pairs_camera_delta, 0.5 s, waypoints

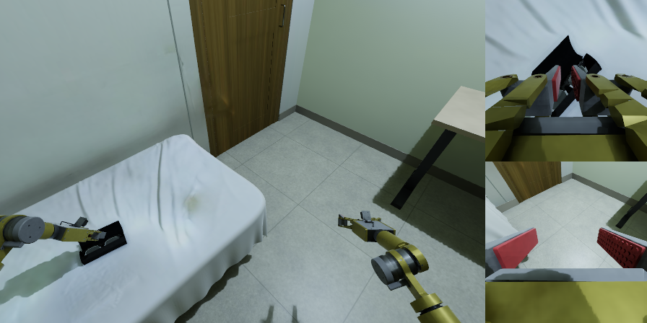R 429 219 911, 2 -5 100, 100 1 -2, 83. L -553 281 890, 12 34 93, 97 16 -18, 16. Base. Camera 888, 0 -73 -68

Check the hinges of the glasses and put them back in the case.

R: position x=+0 y=+0 z=+0 | L: position x=-8 y=+3 z=+0 rotation rx=+2.0 ry=+27.5 rz=+24.7 grip=+2 | base forward=+0 left=+0 turn_left=+0.2
